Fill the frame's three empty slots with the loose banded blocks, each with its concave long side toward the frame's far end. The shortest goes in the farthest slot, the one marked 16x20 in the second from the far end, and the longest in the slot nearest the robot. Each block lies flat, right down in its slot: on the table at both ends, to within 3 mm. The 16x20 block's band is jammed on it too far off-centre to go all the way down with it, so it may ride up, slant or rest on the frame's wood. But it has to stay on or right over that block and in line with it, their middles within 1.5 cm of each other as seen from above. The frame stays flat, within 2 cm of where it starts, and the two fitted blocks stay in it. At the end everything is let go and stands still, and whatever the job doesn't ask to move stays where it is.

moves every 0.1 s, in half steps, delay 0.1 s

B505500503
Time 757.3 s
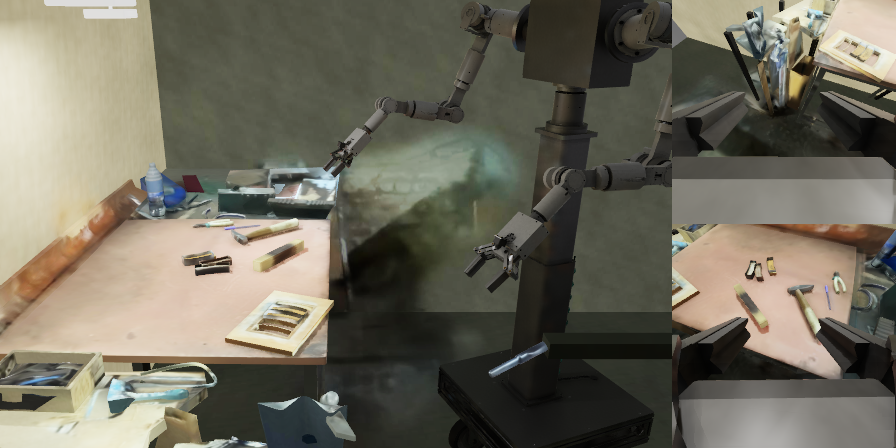C521 R491650790433569474464501593074e618601843 L586662575431568473462498593076e718603625 E500543

R496494499 B510499507
R496494499 B515499511
B518498511
B520498513
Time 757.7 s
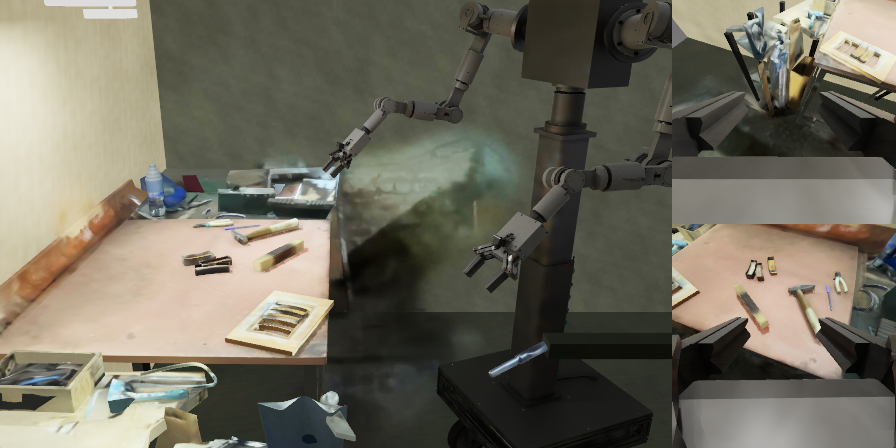C521 R489650788433570473463501593074e616601842 L585662574431567473462498592076e717603625 E500543

B520497514
B520497514
B520497514
B520497514
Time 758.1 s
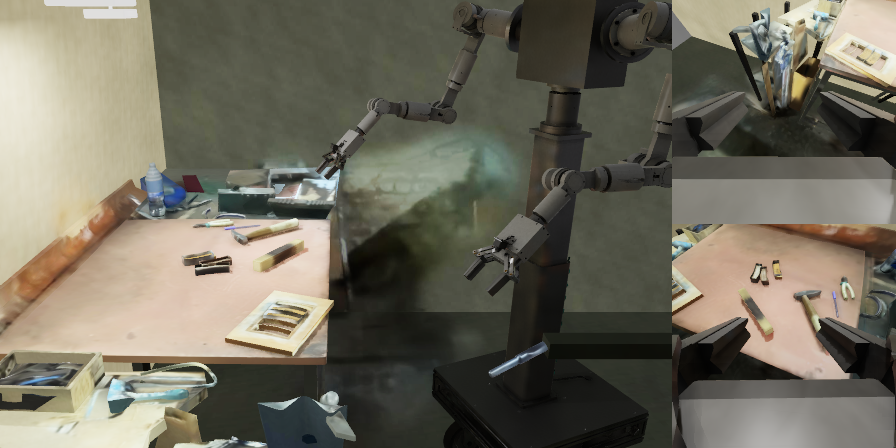C521 R484650781434570472461501592074e609601838 L585662570432567471459498591076e715603623 E500543

B521497514
B521497514
B521497515
B521496515
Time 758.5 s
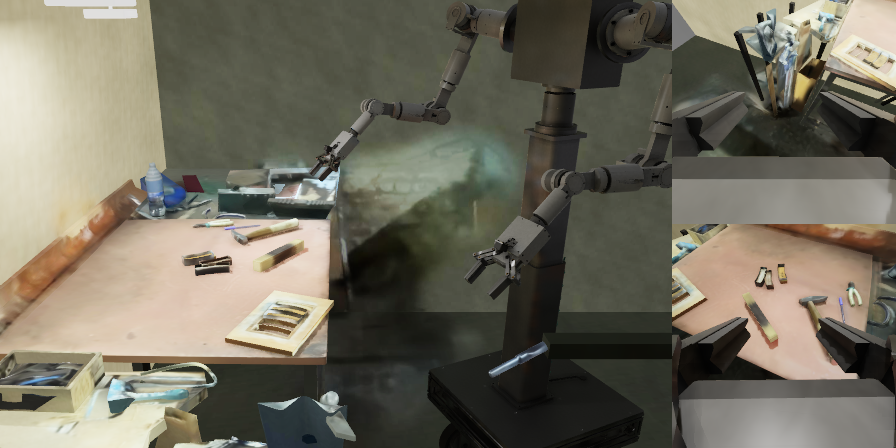C521 R478650774435570470459501591074e602601835 L585662565433567469457498590076e714603622 E500543

B520496515
B520496514
B520497514
B520497514
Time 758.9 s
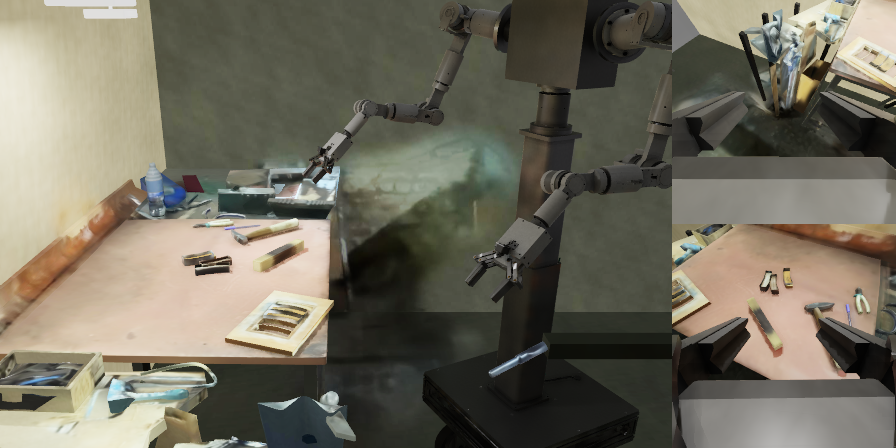C521 R472650767435570468457501590074e595601831 L585662561434567468455498589076e712603621 E500543

B520497514
B520497514
B521497515
B521497515
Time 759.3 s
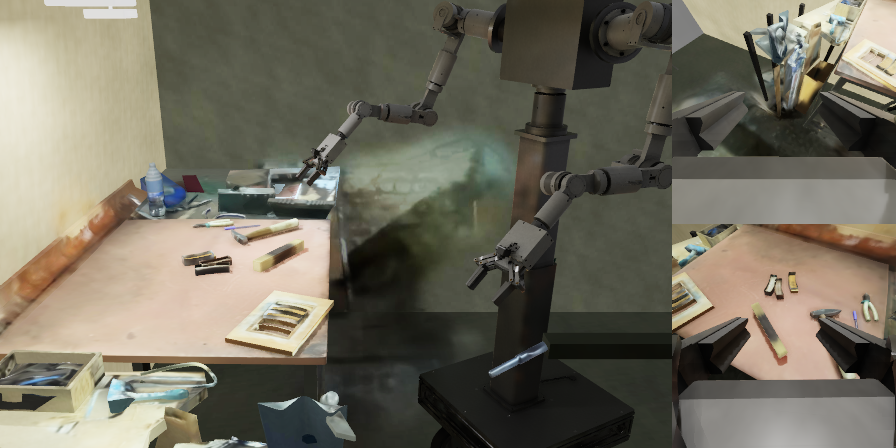C521 R467650760436570467454501589074e588601827 L585662557434567466453498588076e710603620 E500543

B521497515
B521497515
B520497514
B520497514
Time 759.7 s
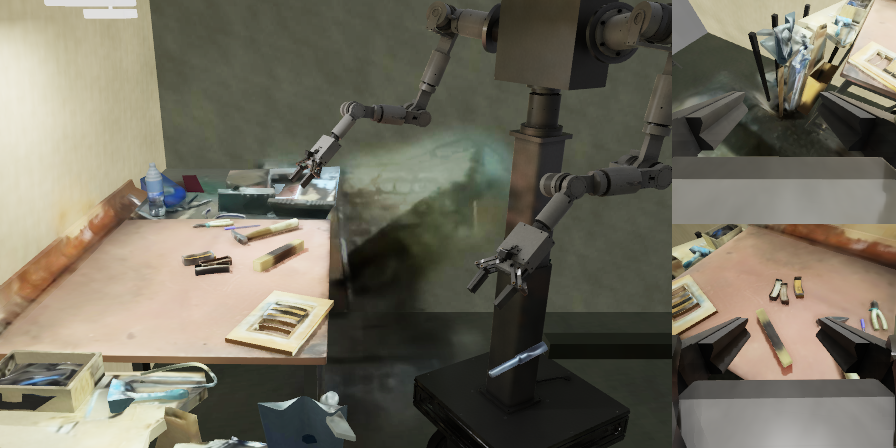C521 R462650752437570465452501588074e581601822 L585662552435567464450498587076e709603619 E500543

B520497514
B520497514
B520497514
B520497514
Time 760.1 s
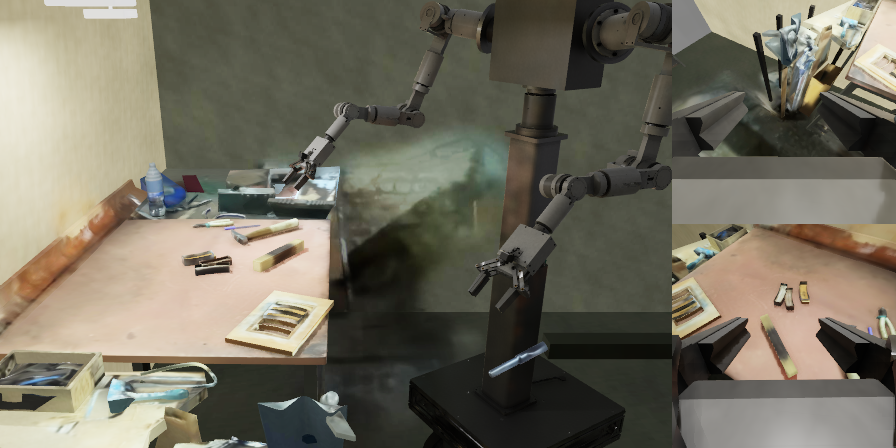C521 R457650745438570464450501587074e575601818 L585662548436567463448498586076e707603618 E500543

B520497514
B521498515
B521498515
B521498515
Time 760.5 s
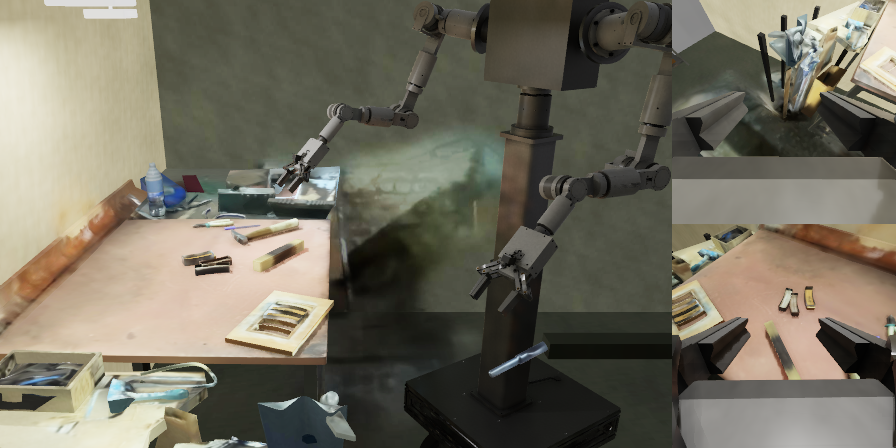C521 R453650737439570462448501585074e568601813 L585662544437567461446498584076e706603617 E500543

B521498514
B520498514
B520499514
B520499514
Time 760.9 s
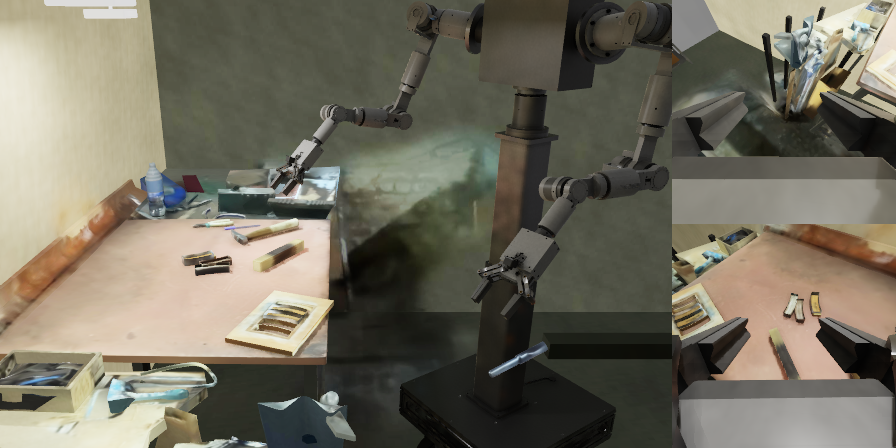C521 R448650730440569460446501584074e562601809 L585662540438567460444498583076e704603616 E500543

B521499515
B521499515
B521498515
B521498514
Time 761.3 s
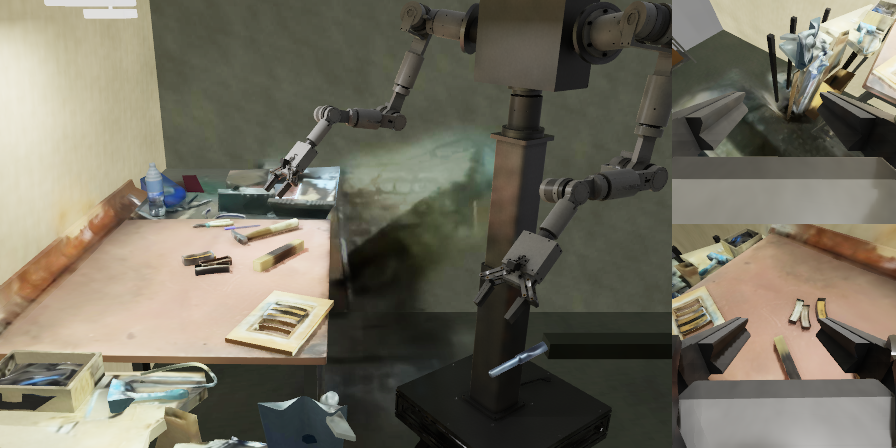C521 R444650722441570459443501582074e555601803 L586662535439567458442498581076e703603614 E500543

B521498514
B521499514
B521499514
B520499514
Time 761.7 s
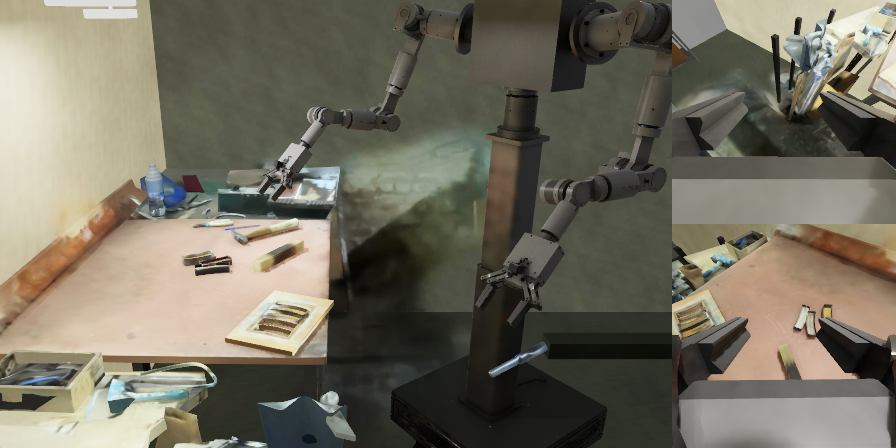C521 R440650714442569457441501581074e549601798 L586662531440567456440498580076e701603613 E500543

B520499515
B520498515
B520498514
B521498514
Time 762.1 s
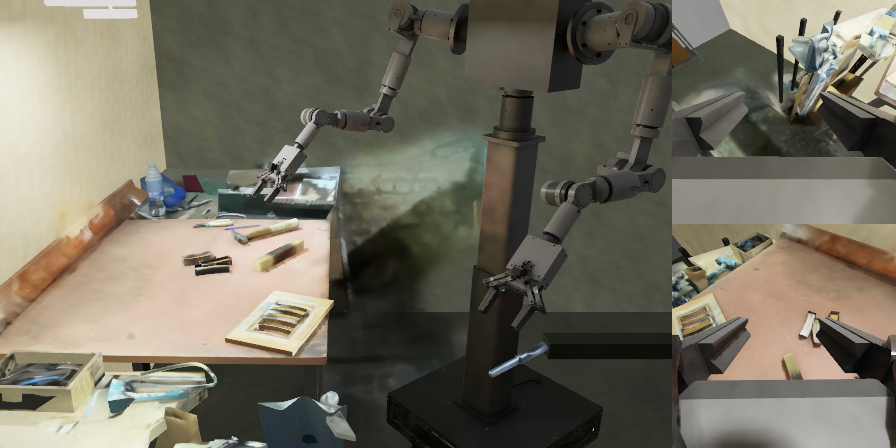C521 R436650706443569456439501580074e543601793 L587662527442567455438498578076e700603611 E500543

B521498514
B521499514
B521499515
B521499515
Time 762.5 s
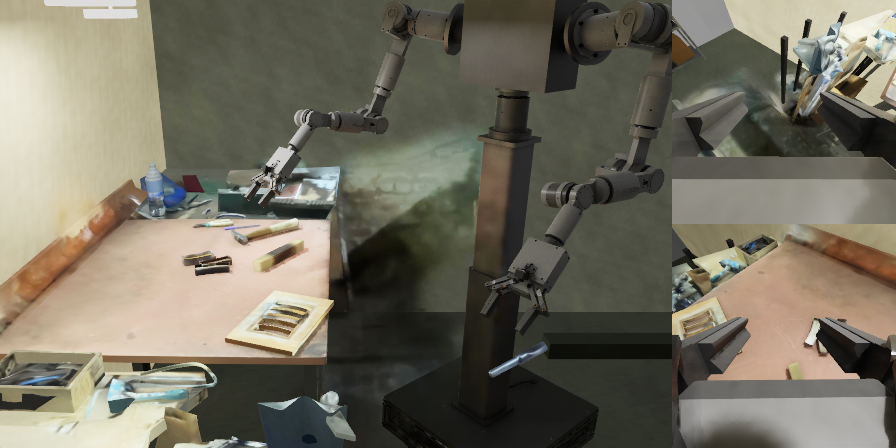C521 R432650698444569455437501578074e537601788 L588662522443567454436498577076e698603610 E500543

B521498515
B521498514
B520498514
B520498514
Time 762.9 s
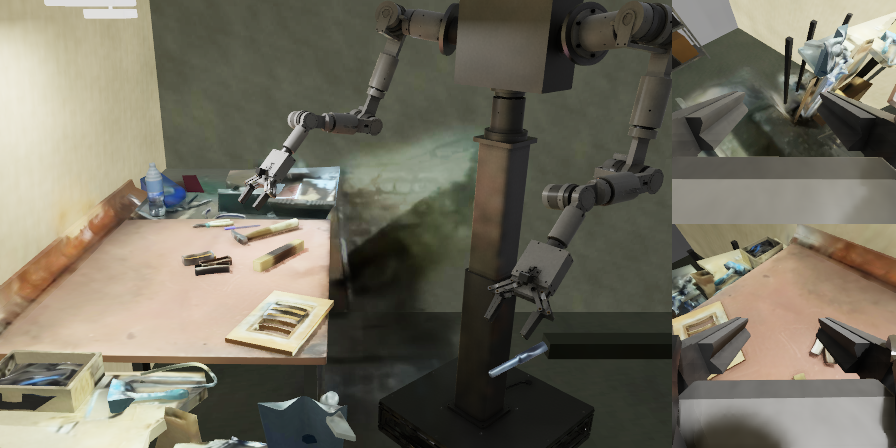C521 R429650689445569453435501576074e531601782 L589662518444567452434498575076e697603609 E500543

B520499514
B521499514
B521499514
B521498515
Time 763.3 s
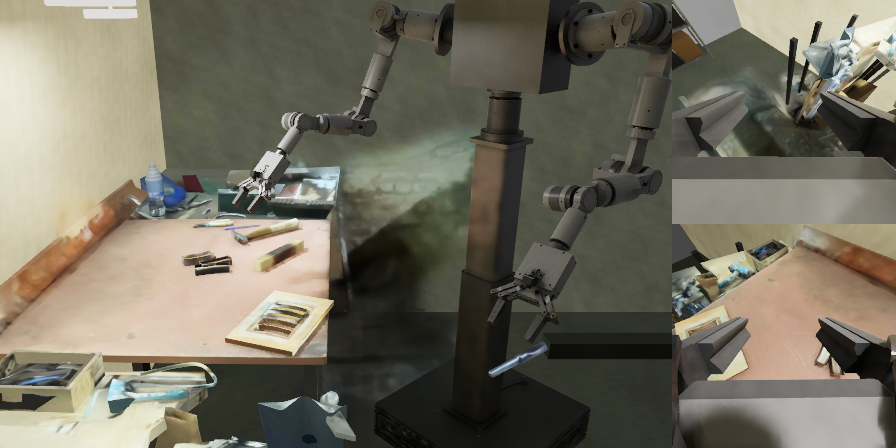C521 R425650681447569452434501575074e526601776 L590662514445567451432498573076e696603607 E500543

B521498514
B521498514
B521498515
B521498514
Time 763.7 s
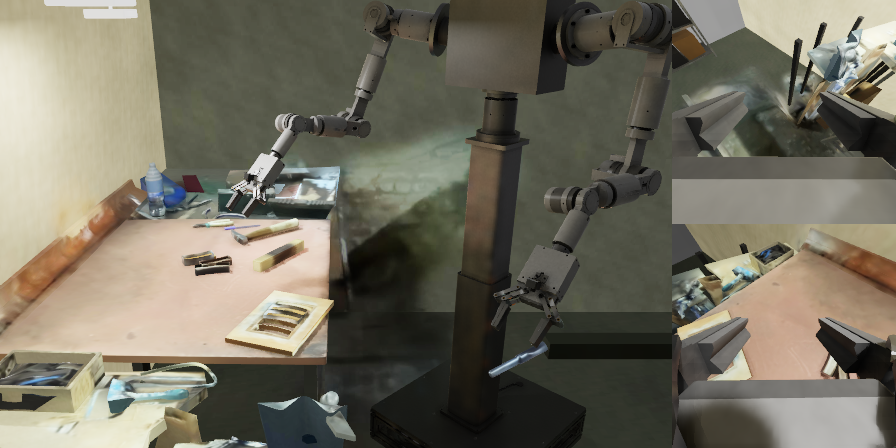C521 R422650673448569450432501573074e520601770 L591662510446567449430498572076e695603605 E500543

B521498514
B520498514
B520498514
B520499515
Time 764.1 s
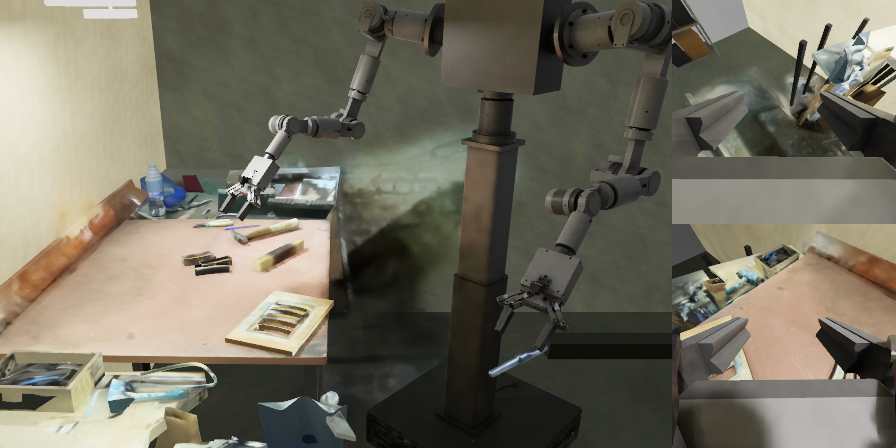C521 R419650664449569449430501571074e515601764 L592662506448567448428498570076e693603604 E500543

B521499515
B521499515
B521498514
B521498514
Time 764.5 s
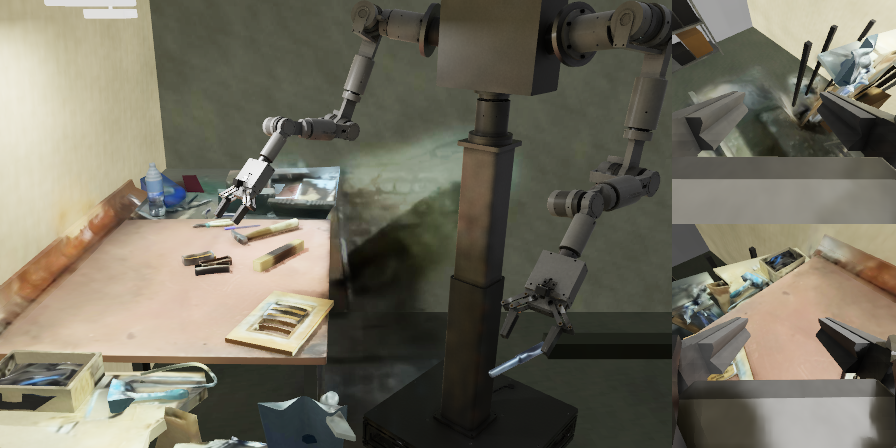C521 R417650655451569448428501569074e510601758 L594662501449567447427498568076e692603602 E500543

B521498514
B521498514
B521498514
B521498514
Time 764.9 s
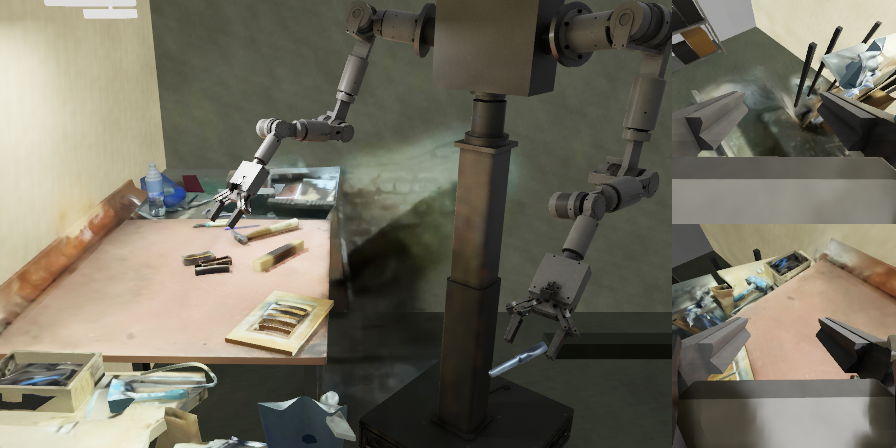C521 R414650647452569447426501568074e505601752 L595662497450567445425498566076e691603601 E500543

B520498515
B520498515
B520498514
B521498514
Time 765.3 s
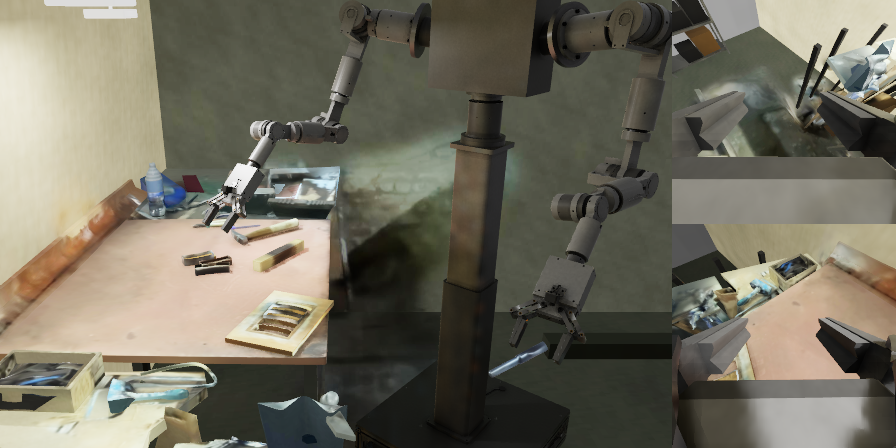C521 R412650638453569445425501566074e500601745 L597662493452567444423498564076e690603599 E500543

B521498514
B521498514
B521498515
B521498514
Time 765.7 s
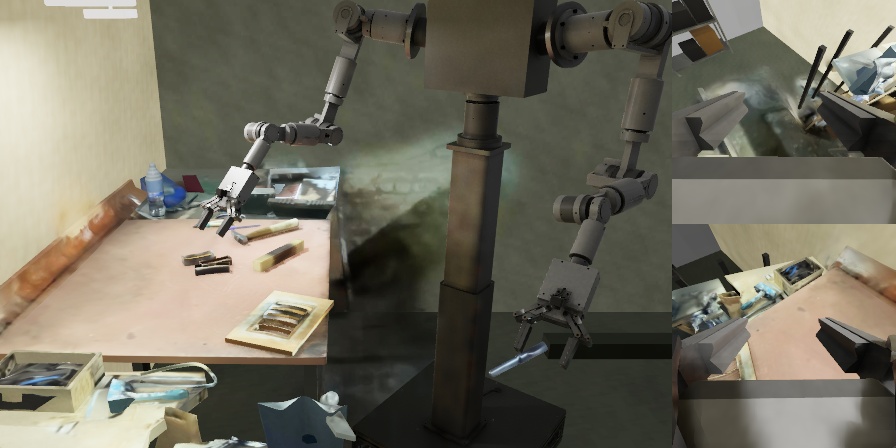C521 R410650630455569444423501564074e495601739 L598662489453567443422498562076e689603597 E500543

B521498514
B521498514
B521498514
B520498515
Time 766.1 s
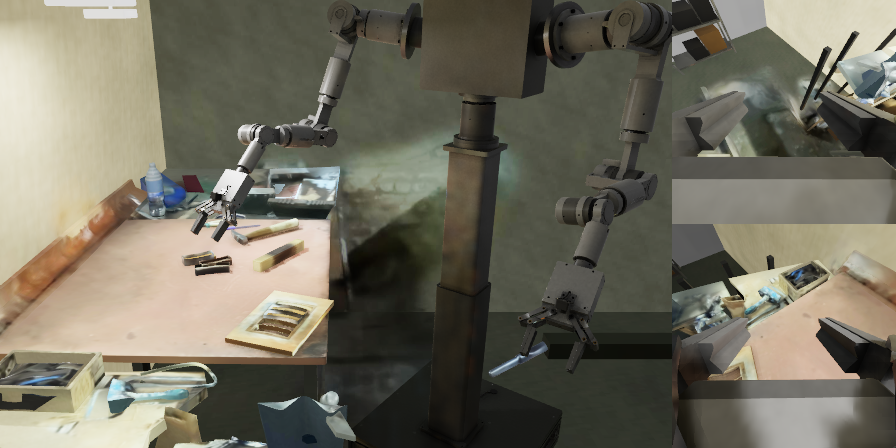C521 R409650621456569443421501562074e491601732 L600662485455567442420498560076e688603596 E500543

B520498515
B520498514
B521498514
B521498514
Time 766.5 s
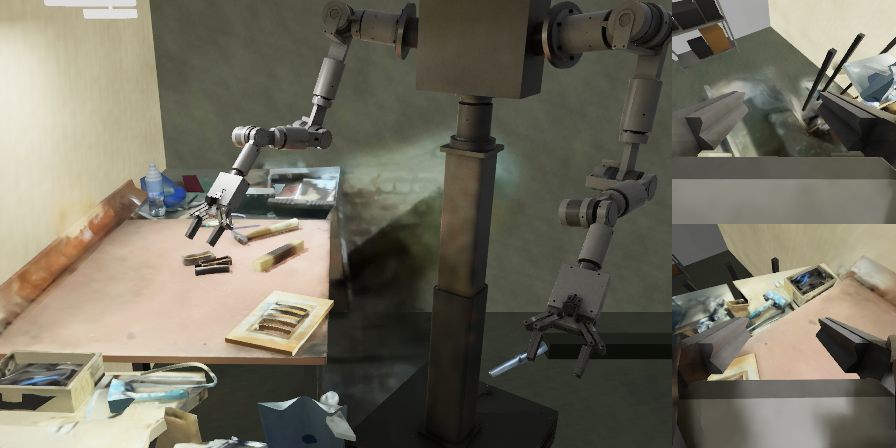C521 R407650612458569442420501560074e486601725 L602662482456567441419498558076e687603594 E500543

B521498514
B521498514
B521498515
B521498515
